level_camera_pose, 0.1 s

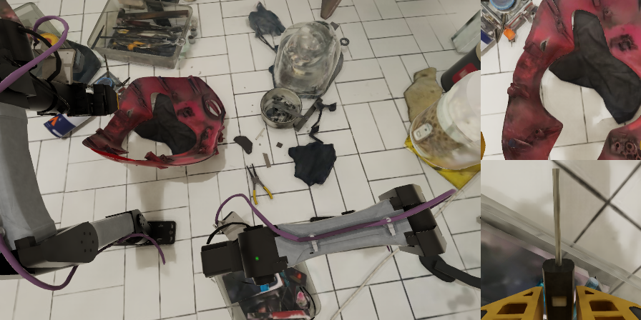R 34 650 -9, 0 100 0, 71 0 70, 15. L -340 466 307, 0 88 48, 100 -1 2, 93. Camera 769, 1 94 34, 100 -1 0
R508663248500600500571500570015 L415616327500588548600499502093

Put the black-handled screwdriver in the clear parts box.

R504663230501600500570499571000
